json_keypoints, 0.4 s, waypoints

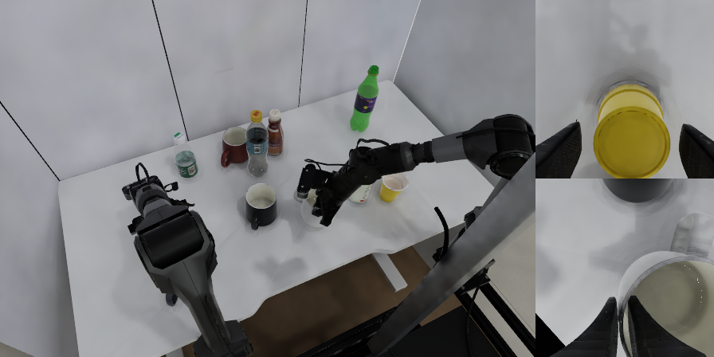R 227 -18 117, 20 25 -95, 79 -62 0, 7. L 365 349 78, 25 3 -97, 13 -99 1, 69. Camera -176 293 921, 54 -24 -81, -40 -92 0
{"right": {"points": [203.0, -48.7, 230.9, 216.8, -9.9, 117.4, 237.9, -26.6, 117.4]}, "left": {"points": [334.5, 346.2, 194.5, 370.5, 305.0, 78.8, 359.3, 393.5, 78.2]}}

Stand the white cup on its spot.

{"right": {"points": [160.7, 27.7, 219.2, 168.5, 65.8, 105.2, 186.5, 57.1, 105.3]}, "left": {"points": [334.6, 346.2, 194.5, 370.4, 304.6, 78.7, 359.2, 393.8, 78.1]}}
